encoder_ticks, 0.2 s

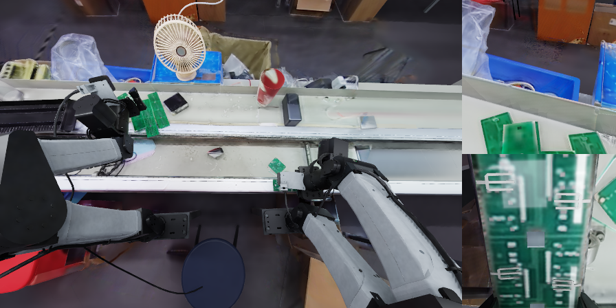R joints -18 60 24 -54 0 -104, 116 -268 11, 0 0 -100, 100 -6 0, 44. L joints 15 97 32 51 -1 -2, 430 351 128, 93 27 -24, 29 -96 3, 97. Camera 63 -1 559, 31 -4 -95, -4 -100 3
1845,2736,2325,1434,2052,863,44,2219,3155,2417,2630,2036,2028,97

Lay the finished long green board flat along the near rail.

1847,2732,2321,1443,2054,856,32,2269,3140,2458,2571,2050,2040,98
